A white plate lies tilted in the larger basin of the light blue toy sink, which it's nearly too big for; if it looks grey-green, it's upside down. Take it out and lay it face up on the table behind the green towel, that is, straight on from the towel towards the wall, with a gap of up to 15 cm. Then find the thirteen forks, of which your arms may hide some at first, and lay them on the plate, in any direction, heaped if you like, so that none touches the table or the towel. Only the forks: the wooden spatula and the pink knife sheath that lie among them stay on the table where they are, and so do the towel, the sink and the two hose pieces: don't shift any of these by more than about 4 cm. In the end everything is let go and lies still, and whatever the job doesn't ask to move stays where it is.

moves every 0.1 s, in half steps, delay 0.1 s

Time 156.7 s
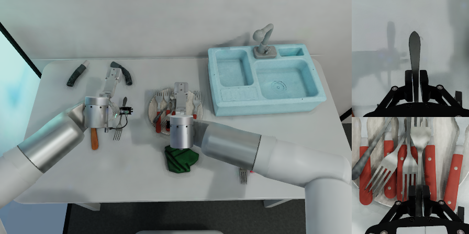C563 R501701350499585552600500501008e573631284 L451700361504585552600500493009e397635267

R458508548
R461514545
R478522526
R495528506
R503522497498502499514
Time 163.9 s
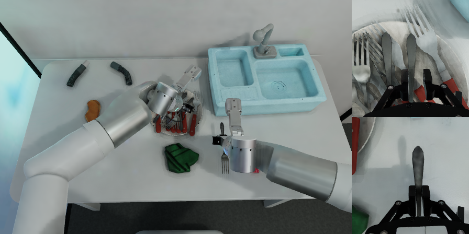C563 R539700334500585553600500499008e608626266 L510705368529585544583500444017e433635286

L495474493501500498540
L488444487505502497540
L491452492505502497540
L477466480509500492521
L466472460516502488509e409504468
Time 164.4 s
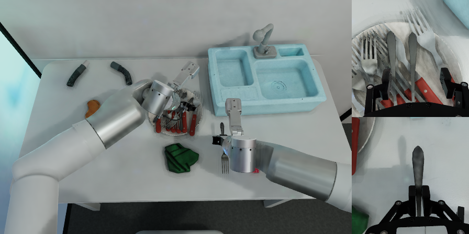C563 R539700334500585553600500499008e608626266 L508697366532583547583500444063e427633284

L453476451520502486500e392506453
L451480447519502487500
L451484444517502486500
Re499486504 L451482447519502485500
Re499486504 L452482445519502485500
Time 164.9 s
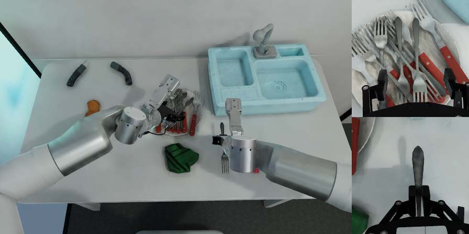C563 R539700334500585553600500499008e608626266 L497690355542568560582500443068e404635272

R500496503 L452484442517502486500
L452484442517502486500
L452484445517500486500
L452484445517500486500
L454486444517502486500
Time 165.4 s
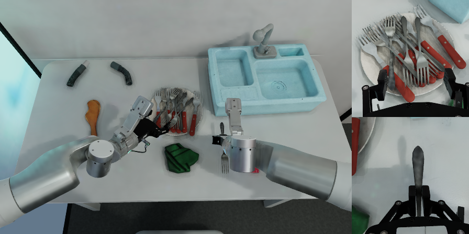C563 R539700334500585553600500499008e608624266 L485684343551549571581500442068e387634254

L451486444517502486500
L454488446516500488500
L469496465508500494500
L477496469507500495500
Re497488503 L477488472512500492500
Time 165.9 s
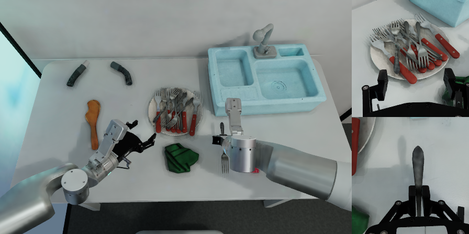C563 R539700334500585553600500499008e608624266 L475680332556533576581500441068e378630237

Re499486504 L475496470508502494500
L480498474505502494500
L488498487
L492500488501500498500
L492494488504500498500
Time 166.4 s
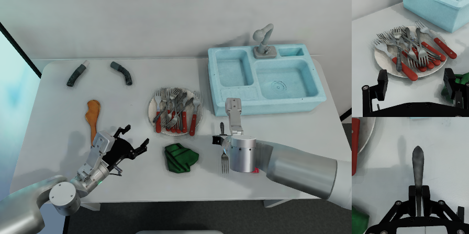C563 R539699334501585553600500499008e608622267 L471678327558525578580500441068e376628231

L491496486504500495500
L491498486503500497500
L491500486504500498500
L492496488505502497500
L494500489
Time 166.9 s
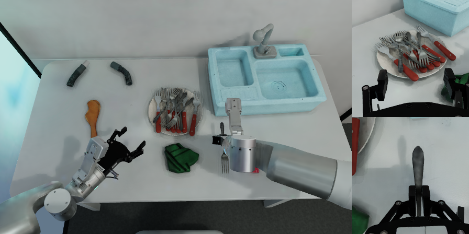C563 R539700334500585553600500499008e608622267 L468676324558519579580501440068e375626228

L495502496
hold
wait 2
R482500508
R464500517
R451500529
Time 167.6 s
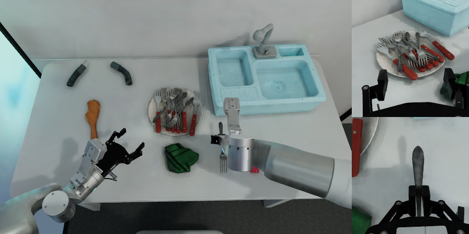C563 R536700335500585553600500499008e605622269 L468676324559519579580500440068e375626227

R446500538
R448500545
R451500550498498499493
R455502554
R458500557
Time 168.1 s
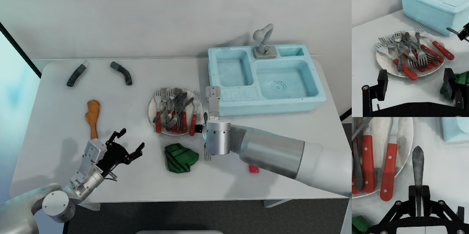C563 R524700346500585552600500500008e593624278 L468676323559519579580500440068e375626227

R461498559e449522522
R461498559e446526519
R460504555
R460504555
R460500558
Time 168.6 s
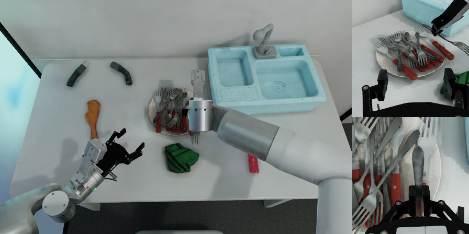C563 R513700360500585552600500500008e578627284 L468676323559519579580500440068e375626227

R461500559
R464504556e432524507
R468510555e431528503
R480528525
R495532506
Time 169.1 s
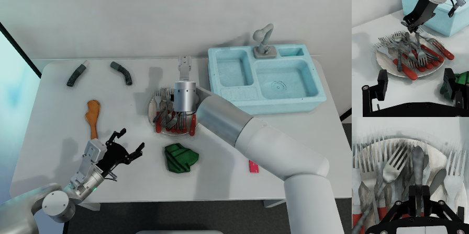C563 R504701374500585553600500500008e562630286 L468676323559519579580500440068e375626227

R503522500500500500514
R503510497500500500510
R504504498500500500508
R506504500
R506504500
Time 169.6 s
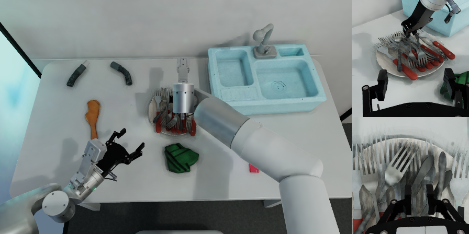C563 R503704374499585553600500500017e561632286 L468676323559519579580500440068e375626227

R503504500
R507470492503496500540
R508438485506492502540
R517432472516484506540
R524444457523476507521e616502474
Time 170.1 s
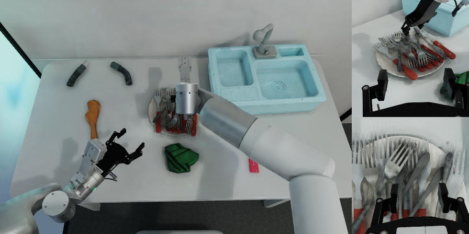C563 R505697372496583556600501505054e568630285 L468676323559519579580500440068e375626227

R530462444523472507509e619510461
R526468440523472510500
R527468439523472510500
R530470438523474507500
R531470440523474507500
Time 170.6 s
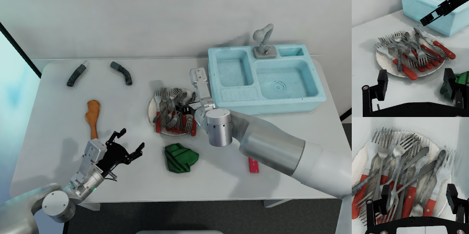C563 R511685359475567570595504530069e595630275 L468676323559519579580500440068e375626227

R529474443520474507500
R523486464513484503500
R518488470510488504500
R514484469513486503500
R519488469511488502500
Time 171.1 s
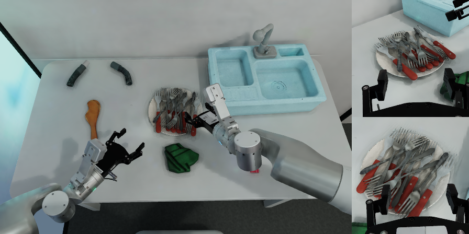C563 R516679349459553574588502548069e611628263 L468676323559519579580500440068e375626227

R515490473509490502500
R509496487504494501500
R506496490503496503500
R506494487504494501500
R509496487504494501500
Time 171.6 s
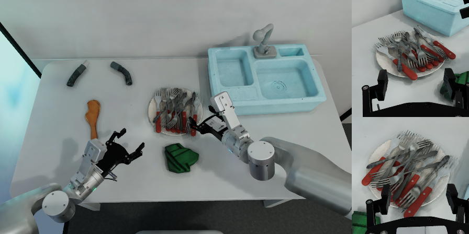C563 R518676344452548574584501554069e616627256 L468676323559519579580500440068e375626227

R508494488504494501500e513506479
R508494488504494501500
R506494487506496502500
R505496491
R502502494
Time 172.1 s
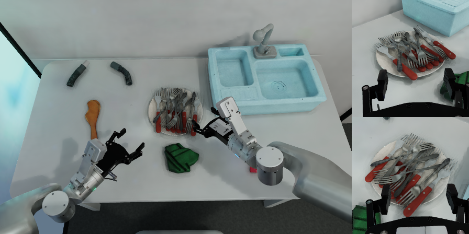C563 R520674341448543574581499558069e619627251 L468676323559519579580500440068e375626227

hold
hold
hold
hold
hold
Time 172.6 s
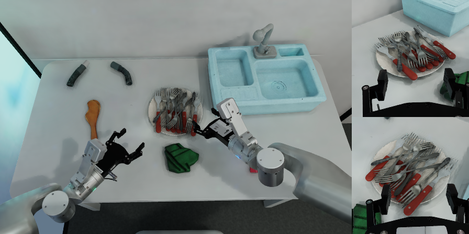C563 R520675341448543574581499558069e619627250 L468676323559519579580500440068e375626227

hold
hold
hold
hold
hold
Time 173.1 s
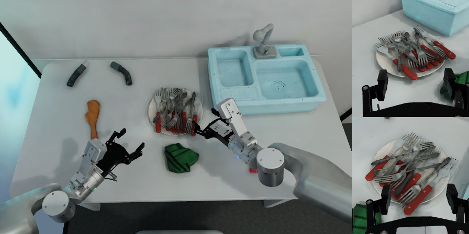C563 R520675340448543573581499558069e619627250 L468676323559519579580500440068e375626227

hold
hold
hold
hold
hold
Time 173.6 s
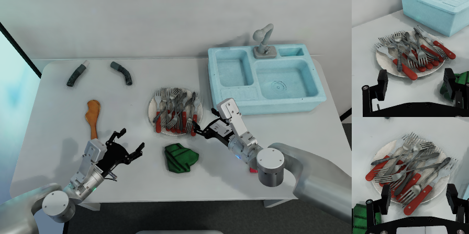C563 R520675340448543573581499558069e619627250 L468676323559519579580500440068e375626227

done
